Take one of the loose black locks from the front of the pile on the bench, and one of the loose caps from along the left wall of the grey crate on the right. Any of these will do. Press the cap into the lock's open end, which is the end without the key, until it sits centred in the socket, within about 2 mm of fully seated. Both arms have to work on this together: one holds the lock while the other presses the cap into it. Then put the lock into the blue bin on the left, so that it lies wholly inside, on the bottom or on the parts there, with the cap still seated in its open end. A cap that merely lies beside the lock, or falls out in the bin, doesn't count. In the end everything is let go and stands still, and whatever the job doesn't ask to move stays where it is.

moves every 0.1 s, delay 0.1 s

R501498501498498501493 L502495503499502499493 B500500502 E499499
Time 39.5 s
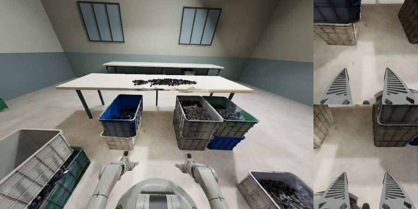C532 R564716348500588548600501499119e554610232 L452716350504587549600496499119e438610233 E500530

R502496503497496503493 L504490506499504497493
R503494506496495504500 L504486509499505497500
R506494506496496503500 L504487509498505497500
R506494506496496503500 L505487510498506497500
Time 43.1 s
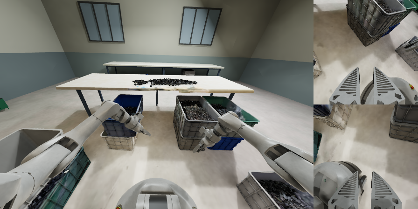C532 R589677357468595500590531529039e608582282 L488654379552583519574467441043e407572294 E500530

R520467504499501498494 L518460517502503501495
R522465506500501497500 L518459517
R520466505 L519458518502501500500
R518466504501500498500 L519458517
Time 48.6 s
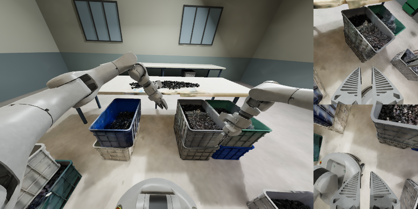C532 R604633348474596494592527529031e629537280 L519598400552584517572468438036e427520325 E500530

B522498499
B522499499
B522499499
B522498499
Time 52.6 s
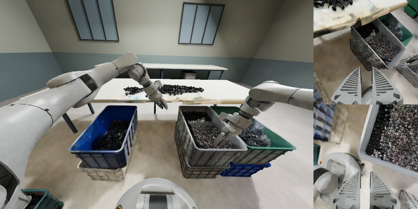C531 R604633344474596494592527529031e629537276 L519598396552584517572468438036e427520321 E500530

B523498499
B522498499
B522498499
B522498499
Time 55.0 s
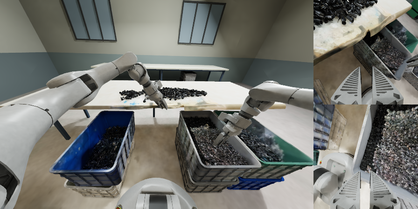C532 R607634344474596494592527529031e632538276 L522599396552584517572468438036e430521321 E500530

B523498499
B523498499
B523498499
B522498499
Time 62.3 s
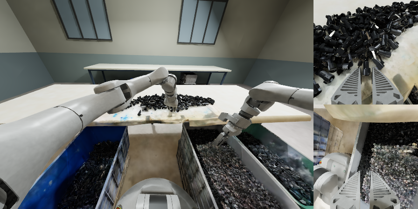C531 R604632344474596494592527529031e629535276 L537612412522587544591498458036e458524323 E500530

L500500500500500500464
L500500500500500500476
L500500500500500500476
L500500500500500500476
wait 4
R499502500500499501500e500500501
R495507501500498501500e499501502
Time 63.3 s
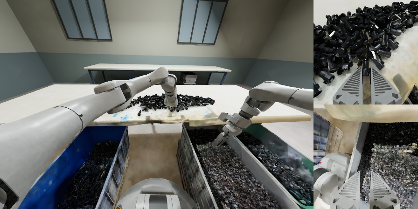C531 R604632343473596493592527530031e629535276 L537612412523587544591498458024e458524323 E500530

R490515504501497500500e498501504
R484523505502496499500e498502505
R479528507503496499500e497503505
R474532508504497499500e497503506
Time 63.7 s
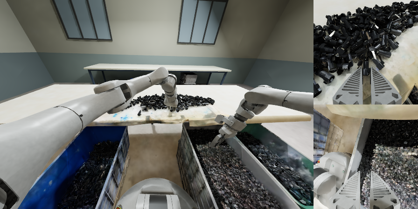C531 R600639345474596494591526533031e628536277 L537612412522587544591498458024e458524323 E500530

R473536507504499499500e496503507
R473537508504501498500e496503508
R476537508504503497500e495503509
R481537503502506496500e495503509
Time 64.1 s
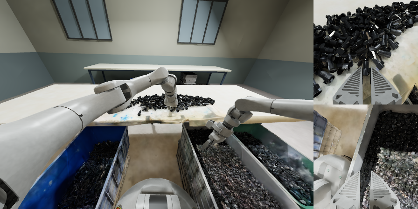C531 R590653347477597499591522534031e627537280 L537612412522587544591498458024e458524323 E500530

R488536499501508495500e495503508
R495535496501510493500e496503507
R502532491500511492500e496503506
R508528488498511491500e496502506
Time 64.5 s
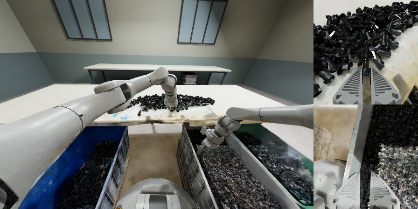C531 R587668346485599502597514522031e625538283 L537612412522587544591498458024e458524323 E500530

R513523486497511491500e496502507
R515519485497509492500e497501505
R513514487498507493500e498501503
R507508492499504496500e499501502
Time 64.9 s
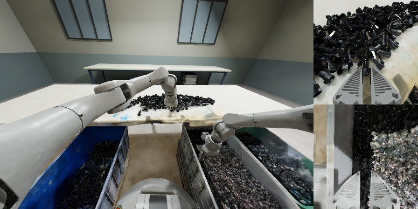C531 R593676340498600500600502507031e624539284 L537612412522587544591498458024e458524323 E500530

R502504496e500500501
hold
hold
hold
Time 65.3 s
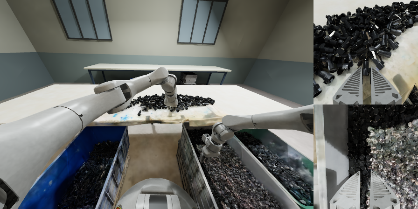C531 R594678339500600499600500505031e624539285 L537612412522587544591498458024e458524323 E500530

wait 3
R499503500e499501501
R499508499e498504503
R499511498e498505503
R501507497e498504502
R501503499
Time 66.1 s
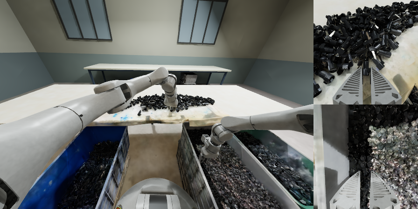C531 R593680339499600499600501505031e624539286 L537612412522587544591498458024e458524323 E500530

R502501500
R502501500
R502501500
R502501500
R502501500
R502501500
R502501500
R502500500e500500500
R502499500e500499499
R502498500e501499499
R501498500e501499499
hold
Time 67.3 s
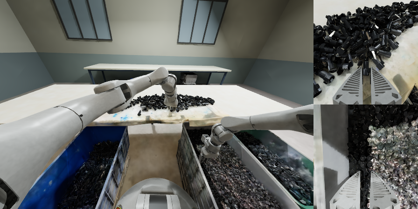C531 R593680339499600499600501505031e624539286 L537612412522587544591498458024e458524323 E500530

R501500498
R502500498
R502500499
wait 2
R501500500500500499470
R501500500500500499470
R499500500500500500487
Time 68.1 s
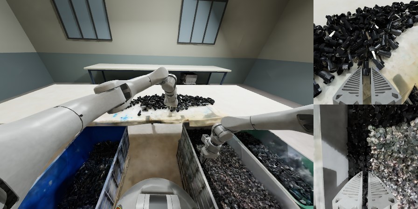C531 R594680339501600499600499505014e624539286 L537612412522587544591498458024e458524323 E500530

R498500500500500501487
R498500500500500501487
hold
hold
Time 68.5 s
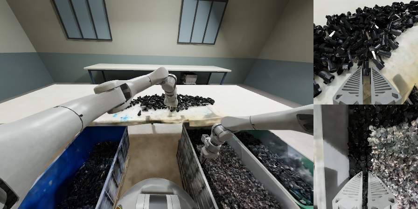C531 R593680338500600499600500505014e624539286 L537612412522587544591498458024e456525323 E500530

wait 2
R501487504500501499490 L500492500499497494490
R502474509 L500484501498493488490
R499466514501501500490 L498482503498491485490
R498465516 L497484503498491484490
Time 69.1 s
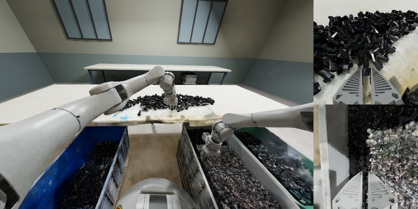C531 R594674340501600498600499504014e624537285 L538607412529585544592488463024e451527324 E500530

R496465516502501501490 L498484504497491484490e467508498
R494465515502501502490 L497484505497491484490e470503497
R493465515502501502490 L495478510498491484490
R492466516502500502490 L496478510498491483490
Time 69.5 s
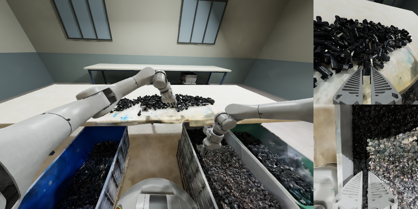C531 R593661345499600500600501503014e625532284 L538600414542579546591467474024e439532323 E500530

R491466516503500503490 L497481509497490483490
R491466515503501504490 L498483508497490483490
R490467515502501504490 L498483509497491483490e478507493
R489467516502501504490 L498483509497491482490e479505493
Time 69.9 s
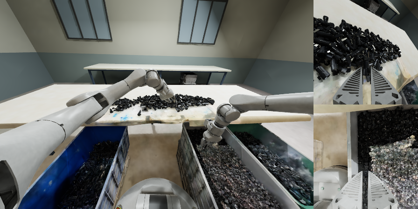C531 R590649350495600503600505502014e626528283 L538591418553569549583446487024e430537321 E500530

R489468517503501504490 L494479514497490483490
R489468518503501504490 L495479514497490482490
R489468518503502505490 L497481513497490482490
R488468518503502505490 L497484512497490482490
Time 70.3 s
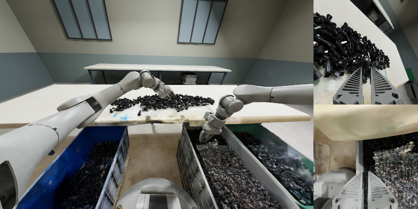C531 R586637356489599505599511501014e626525283 L537583423562557554568427499024e424541318 E500530

R487469518503502505490 L497483512497491482490
R487469518504503505490 L497483513496491482490e493513494
R486469519504503506490 L497482514496490482490e495513494
R487470520504504506490 L496481515497490482490
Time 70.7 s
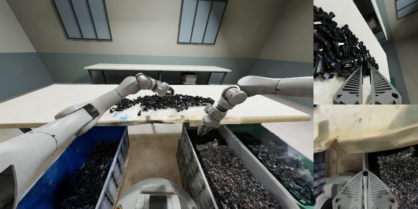C531 R581626362483598510598518498014e625522283 L536575428567544560548413510024e421547316 E500530

R487471520504504506490 L497481514497491482490
R487471521505505506490 L498482514497491482490
R488471523505506506490 L499481514497491482490
R489471524505507506490 L499482514497491482490
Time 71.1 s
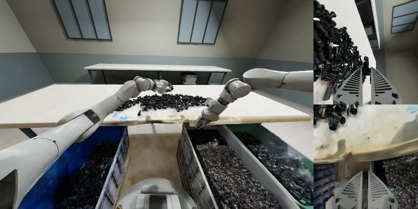C531 R576615369475596516596526493014e626520283 L535567435567529568523404518024e421554314 E500530

R490472526506507505490 L499482514497491482490
R491473527506508505490 L499482514496491482490
R491474527506509506490 L499481515496491482490
R492475527506509506490 L499480515497491482490
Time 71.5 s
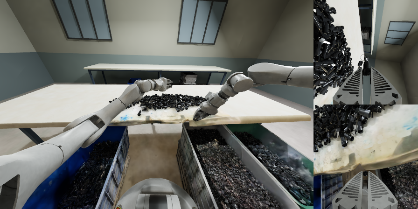C531 R572605378470592526593534485014e626518282 L534559441563516576497403524024e425560313 E500530

R493476528507510506490 L498482515497491482490
R494476530507511506490 L498483515497491482490
R497485519504507504490 L500490509498494489490
R499493507502503501490 L501498502498498496490
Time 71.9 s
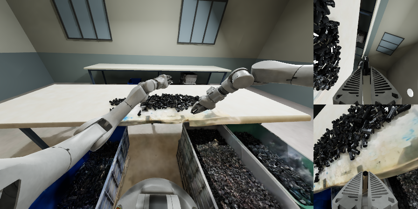C531 R570597389467587537588543477014e627518280 L533551447556505583472407525024e431564313 E500530

R499497501
R499498501
hold
hold
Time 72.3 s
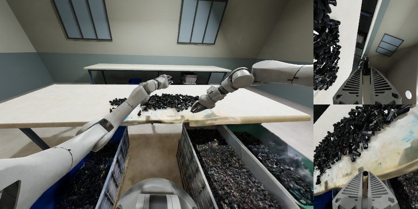C531 R570596389468586538587543476014e627519280 L533551448555505583471408525024e432565313 E500530

hold
hold
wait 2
R498498503e499500502
R493496510502500500490e498501505
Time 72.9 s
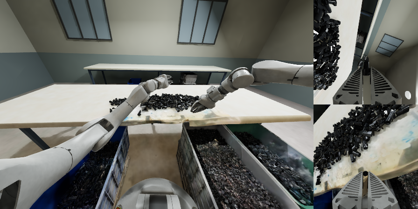C531 R570596390468586539587543476014e627519280 L533551448555505583470408526024e432565313 E500530

R488496519505500500490e496504509
R482495528507501500490e495508512
R474492535509501500490e492512517
R468491539510502501490e490515519
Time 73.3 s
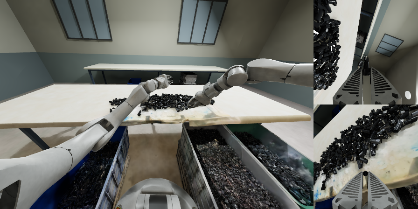C531 R564590400467582547586546479014e625520284 L533551448555505583470408526024e432565313 E500530

R463489540511503503490e489519520
R460484541512503505490e488522519
R459480539512504507490e488525519
R460476536512505509490e487528517
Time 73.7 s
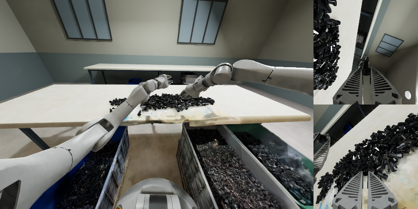C531 R549578419465569563582555485014e621527291 L533551448555505583470408526024e432565313 E500530

R465474533511506511490e487530514
R472474529510506512490e488531511
R480473525510507512490e489530508
R488474520509508512490e490529505
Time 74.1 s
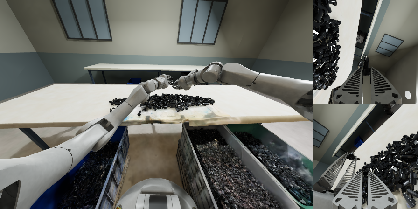C531 R537561433462550578571569490014e616537297 L533551448555505583470408526024e432565313 E500530

R494477516507507511490e491526503
R500483512505506509490e493522502
R503490509504505507490e495517500
R503496505502503504490e497511499
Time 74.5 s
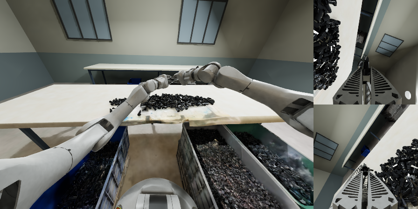C531 R535549439463536586559580492014e613546299 L533551448555505583470408526024e432565313 E500530

Re499505500
hold
R501502500
R501502500
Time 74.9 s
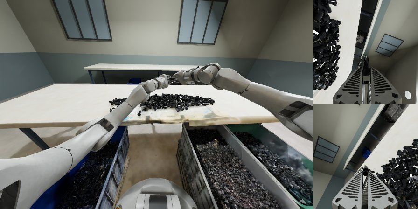C531 R535548440464534587557582492014e612548299 L533551448555505583470408526024e432565313 E500530

hold
hold
hold
hold
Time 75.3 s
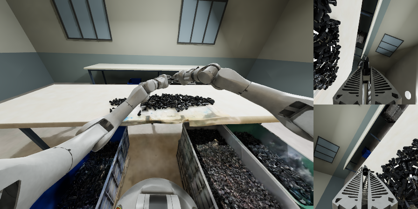C531 R536549440464534587557582492014e612548299 L533551448555505583470408526024e432565313 E500530

R499501502
R498501504
R498502505
R498502505
R497501504
R497501503
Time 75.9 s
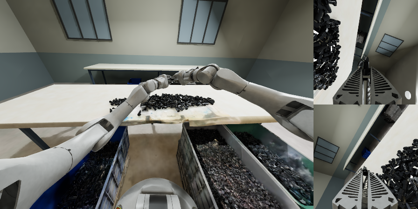C531 R536549442465534587557582491014e611548300 L533551448555505583470408526024e432565313 E500530

R497501502
R497501502
R498501502
R498501503
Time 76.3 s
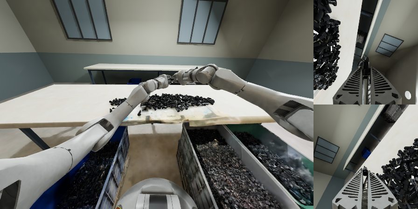C531 R535549443464534587557582492014e610548300 L533551448555505583470408526024e432565313 E500530

R499501503
R498501502
R499501502
R499501503
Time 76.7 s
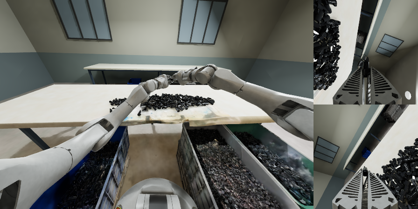C531 R534550444464534587557582492014e610549301 L532551448555505583470408526024e432565313 E500530

R499501503
R500501503 L503499499
R500501503 L504499498
R501501504 L504498498
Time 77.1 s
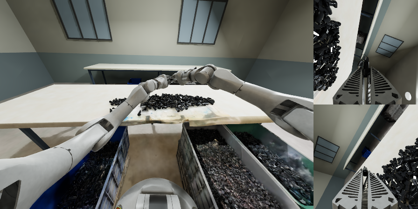C531 R534550444464534587557582492014e609549301 L532552449554506584470408526024e432565313 E500530

R501500503 L505498497
R502500502 L506498497
R503500502 L506497496
R503500502 L506497496
R503500502 L506497496
R503500502 L506498496
R503500502 L506498496
R503500502 L506497497
R503500502500501500514 L506497497
R503500501500501500509 L506497496
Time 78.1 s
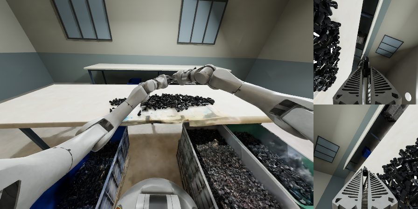C531 R533550445463534587557582492015e609549302 L531552449554506584470408526024e432565313 E500530

R504499500500501500510 L506497496
R502499498 L505499497
R502499497 L505499498
R502498497 L504499498
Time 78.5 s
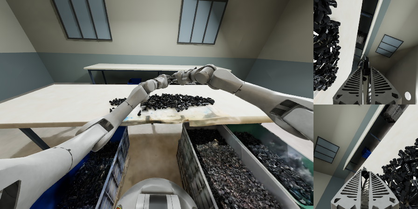C531 R534550444464534587557582492023e609549301 L532551448555505584470408526024e432565313 E500530

R502498497 L503500499
R501498497
R501498497
R500498497
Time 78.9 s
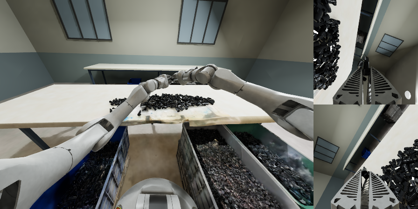C531 R535550444465534587557582492024e610548301 L533551448555505583470408526024e432565313 E500530

R500498497
R500499497
R500499497
R500499496
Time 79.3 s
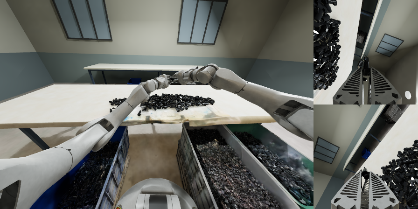C531 R536549443465534587557582492024e611548300 L533551448555505583470408526024e432565313 E500530

R500499496
R500499497
R500499497
R499499497
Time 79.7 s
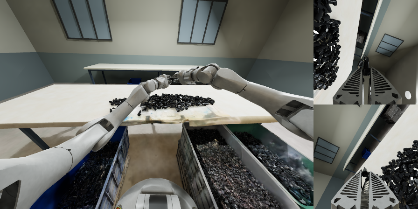C531 R537549443465533587557582492024e611548300 L533551448555505583470408526024e432565313 E500530

R499500497
R498500498
R498500498
R498500498
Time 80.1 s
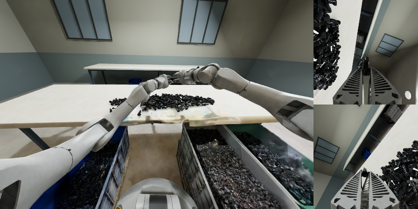C531 R537548442465533587557582492024e612548299 L533551448555505583470408526024e432565313 E500530

R498500498
R498501498
R499500499
hold
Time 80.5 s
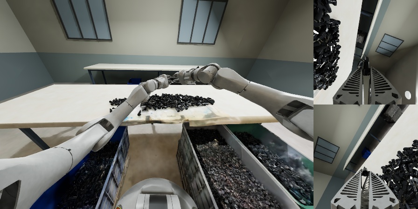C531 R537549442464534587557582492024e612548299 L533551448555505583470408526024e432565313 E500530

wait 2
R502500498500499499500e502498499
R505502493498497495500e505493497
R510503485496494490500e509485495
R518505478494492487500e513479492
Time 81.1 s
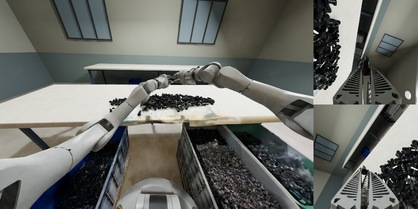C531 R537550440463538585561579492024e613546298 L533551448555505583470408526024e432565313 E500530

R526504472494491485500e515476489
R533502467494491484500e516476487
R536501465494491484500e515477486
R535500466495493486500e513480487
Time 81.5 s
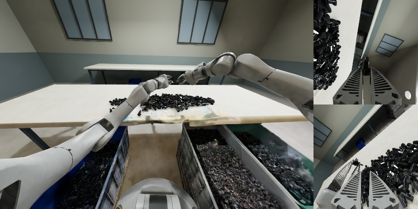C531 R546552427462553576577564494024e618538295 L533551448555505583470408526024e432565313 E500530

R530498472496494489500e510485488
R519499482498496493500e506490493
R509499493499499497500e503496497
R503501498
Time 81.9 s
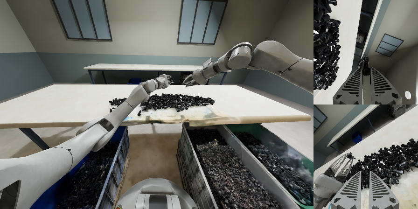C531 R556552418464562570585553496024e622532291 L533551448555505583470408526024e432565313 E500530

hold
hold
hold
R497504501500498498500e498499503
R492516504498495494500e491498512
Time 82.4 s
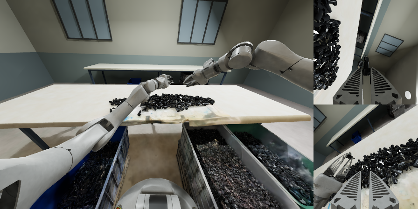C531 R556553418465562570585553496024e621532291 L533551448555505583470408526024e432565313 E500530

R487531507496491489500e482496524
R483543506494487484500e473493532
R485551503492484479500e465489536
R492552498491484476500e460486536
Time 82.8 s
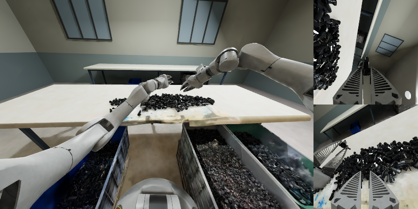C531 R552571419469576557594533507024e612530301 L533551448555505583470408526024e432565313 E500530

R501546493490486475500e459485532
R510537490490488477500e461485526
R513524491492491481500e468487519
R510512494495495488500e480491511
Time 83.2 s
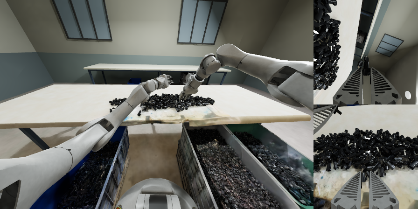C531 R555587416485589543598507519024e600526311 L533551448555505583470408526024e432565313 E500530

R503503498499497495500e491496504
hold
hold
hold
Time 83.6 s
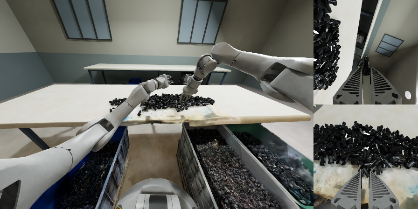C531 R556588415490591540597500522024e596524314 L533551448555505583470408526024e432565313 E500530

hold
B507499504
B512499509
B516499513
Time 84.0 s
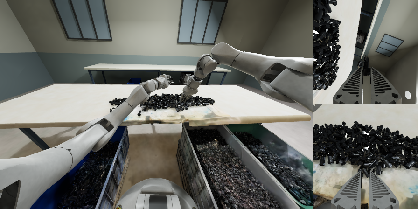C531 R556589415490591540597500523024e596524314 L533551448555505583470408526024e432565313 E500530

B520499515
B521499517
B521498517
B521498517
